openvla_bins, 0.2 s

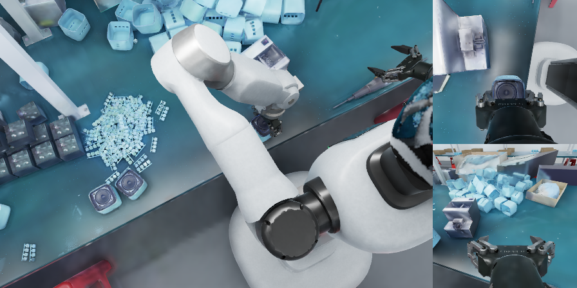R 485 -260 1229, -55 -43 71, 75 -63 20, 102. L 152 -59 1311, 0 26 97, 59 78 -21, 73. Camera 1317, 1 -26 -97

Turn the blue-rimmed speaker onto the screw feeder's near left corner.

128 128 128 128 128 128 255 135 127 134 129 133 152 140
